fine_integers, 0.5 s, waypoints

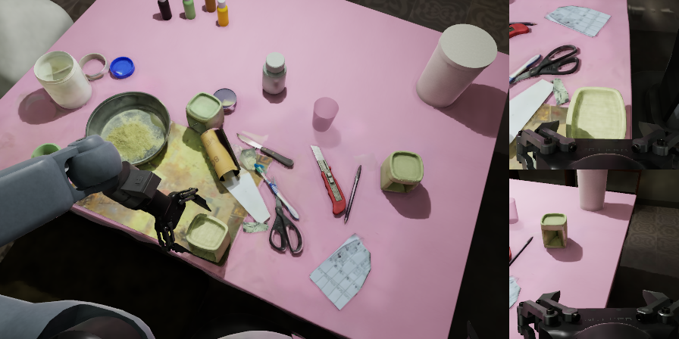R 305 -327 176, 79 22 -58, 28 -96 2, 103. L 251 275 93, 4 -61 -79, -100 -7 0, 102. Camera 91 72 971, 36 17 -92, 41 -91 0
30505,-32690,17636,-26643,-4037,-13836,10320,25060,27533,9310,19164,-17832,6464,10235

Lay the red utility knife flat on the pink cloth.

30505,-32690,17636,-26643,-4037,-13836,10320,28999,26689,13183,18211,-19141,5821,6274
